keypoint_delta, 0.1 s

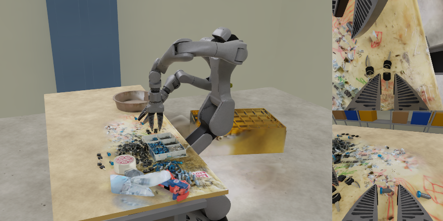R -155 781 1959, -61 65 -46, -60 0 80, 54. L -63 783 1823, 0 100 0, 100 0 1, 35. Camera 808, 0 34 94, 100 0 0

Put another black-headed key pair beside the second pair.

R500504497504498495498498502 L499504501503501501494500501
